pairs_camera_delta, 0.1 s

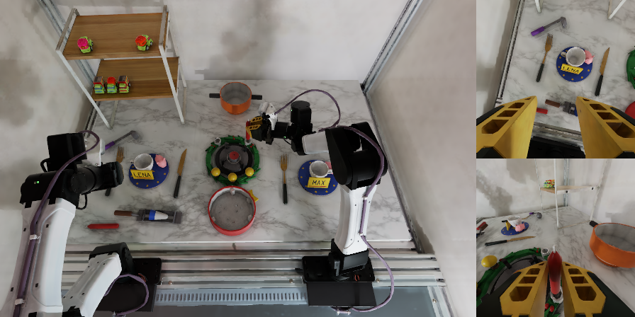R 40 -110 923, -93 -15 33, 31 -79 52, 15. L -360 43 725, -12 -4 99, 98 -16 11, 49. Camera 850, 1 -50 -86

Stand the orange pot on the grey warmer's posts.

R: position x=-6 y=+3 z=+0 rotation rx=+3.3 ry=-2.2 rz=-0.9 grip=-6 | L: grip=+1
